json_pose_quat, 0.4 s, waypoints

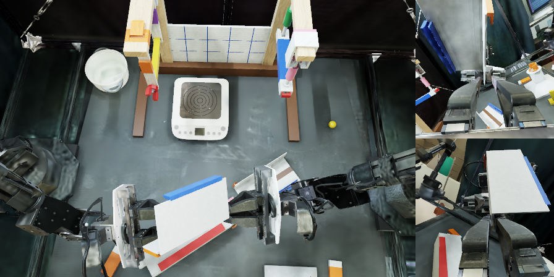R -100 5 221, -30 91 28, 86 13 50, 3. L -119 79 232, 0 -97 24, -87 -12 -49, 17. Camera -183 23 836, 36 2 -93, 5 -100 0
{"right": {"position": [-0.100, 0.005, 0.221], "rotation": [0.499, -0.207, -0.563, -0.625], "gripper": 0.003}, "left": {"position": [-0.119, 0.079, 0.232], "rotation": [0.393, 0.308, -0.533, 0.683], "gripper": 0.017}}

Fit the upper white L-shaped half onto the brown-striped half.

{"right": {"position": [-0.100, -0.066, 0.210], "rotation": [0.505, -0.277, -0.644, -0.503], "gripper": 0.000}, "left": {"position": [-0.118, 0.090, 0.226], "rotation": [0.392, 0.311, -0.538, 0.678], "gripper": 0.018}}
